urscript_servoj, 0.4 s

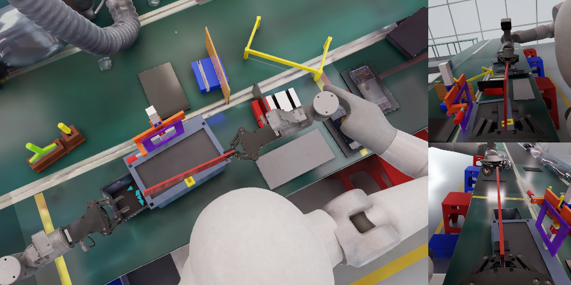R joints -18 71 3 -123 55 -2 59, 266 -82 238, 0 98 -20, 99 2 11, 5. L joints 47 69 -32 -111 -71 -15 -77, 256 206 265, 12 -99 2, -99 -12 -9, 20. Camera 90 43 1037, 26 -12 -96, -42 -91 0
servoj([-0.3108, 1.2438, 0.0586, -2.1478, 0.9649, -0.0379, 1.0219]) # right
rq_move(237) # right
servoj([0.8245, 1.1958, -0.5650, -1.9396, -1.2377, -0.2647, -1.3403]) # left
rq_move(182) # left

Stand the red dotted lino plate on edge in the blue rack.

servoj([-0.2977, 0.9318, 0.1554, -2.0504, 0.9656, -0.3111, 0.8904]) # right
rq_move(255) # right
rq_move(177) # left
